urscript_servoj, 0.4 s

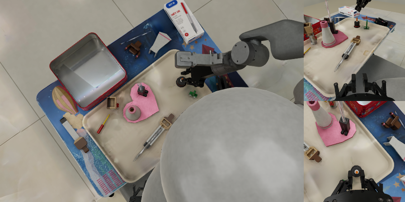R joints 16 64 -77 -104 37 13 2, 256 -165 96, 31 49 -82, 85 -53 0, 16. L joints 45 21 13 -64 7 -57 -23, 51 126 64, 59 -73 -34, -78 -63 1, 15. Camera 107 74 1241, 13 -9 -99, -59 -81 0
servoj([0.2807, 1.1145, -1.3362, -1.8112, 0.6437, 0.2339, 0.0359]) # right
rq_move(198) # right
servoj([0.7804, 0.3618, 0.2198, -1.1101, 0.1144, -0.9872, -0.4038]) # left
rq_move(202) # left

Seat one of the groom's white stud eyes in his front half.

servoj([0.2871, 1.1230, -1.3380, -1.7988, 0.6342, 0.2192, 0.0617]) # right
rq_move(201) # right
servoj([0.7800, 0.3636, 0.2221, -1.1101, 0.1144, -0.9872, -0.4007]) # left
rq_move(204) # left
